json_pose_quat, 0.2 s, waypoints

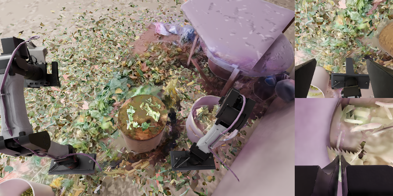R 281 -561 260, 4 -47 -88, -50 75 -42, 2. L 274 360 602, 50 2 -87, 2 -100 -1, 87. Camera -162 -48 1218, 50 -3 -86, -3 -100 2
{"right": {"position": [0.281, -0.561, 0.260], "rotation": [0.046, 0.258, -0.935, 0.239], "gripper": 0.002}, "left": {"position": [0.274, 0.360, 0.602], "rotation": [0.006, -0.967, -0.011, -0.256], "gripper": 0.087}}

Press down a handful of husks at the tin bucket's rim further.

{"right": {"position": [0.298, -0.555, 0.269], "rotation": [0.015, 0.266, -0.932, 0.247]}, "left": {"rotation": [0.006, -0.966, -0.010, -0.257]}}
